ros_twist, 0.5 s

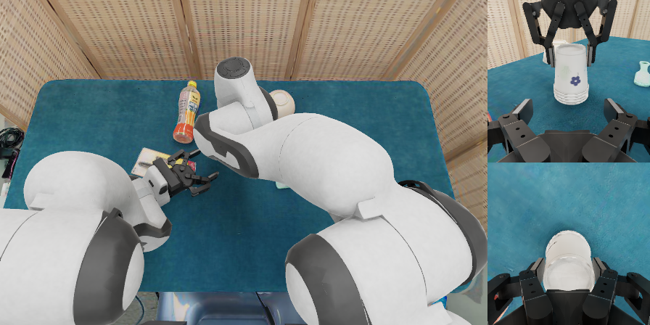R 614 3 80, -2 -1 -100, -77 -63 2, 59. L 545 93 62, 61 -74 -29, -77 -64 0, 85. Camera 220 -22 889, 37 0 -93, 2 -100 0

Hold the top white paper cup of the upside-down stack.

right_twist: {linear: {x: 0.000, y: -0.001, z: 0.064}, angular: {x: 0.00, y: 0.00, z: 0.00}}
right_gripper: {position: 0.059}
left_twist: {linear: {x: 0.055, y: -0.067, z: -0.042}, angular: {x: 0.00, y: 0.00, z: 0.00}}
left_gripper: {position: 0.085}
